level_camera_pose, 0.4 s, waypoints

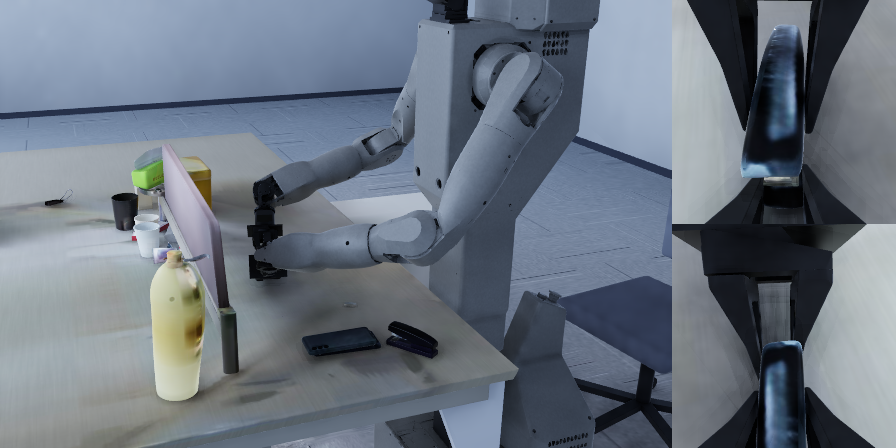R -200 845 2036, 7 66 -75, -100 0 -9, 27. L -194 873 2001, -11 55 83, 99 0 13, 22. Camera 887, 0 34 94, 100 0 0
R450711759507566425400500491027 L451718750489555583599500513022

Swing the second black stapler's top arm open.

R450701765508556417400500491024 L452719750489557582599500513000
